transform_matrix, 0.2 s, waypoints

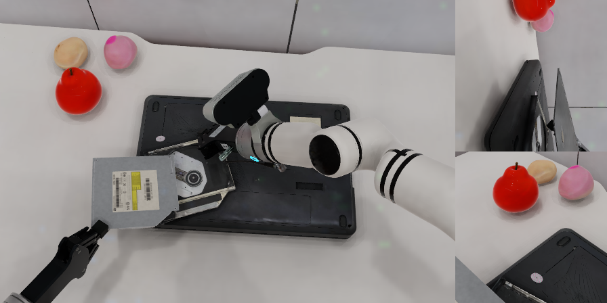R 463 82 60, 38 56 -74, 79 -61 -5, 0. L 271 212 121, 85 -45 -28, 25 -13 96, 1. Camera 109 16 782, 41 3 -91, 7 -100 0
right matrix: 0.481 0.789 0.383 0.463 0.562 -0.612 0.556 0.082 0.673 -0.052 -0.738 0.060; gripper: 0.000
left matrix: 0.472 0.246 0.847 0.271 0.882 -0.126 -0.455 0.212 -0.005 0.961 -0.276 0.121; gripper: 0.001

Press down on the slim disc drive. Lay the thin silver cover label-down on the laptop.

right matrix: 0.491 0.784 0.379 0.461 0.562 -0.618 0.550 0.081 0.666 -0.057 -0.744 0.057
left matrix: 0.516 0.243 0.821 0.280 0.857 -0.151 -0.493 0.231 0.004 0.958 -0.287 0.129; gripper: 0.000
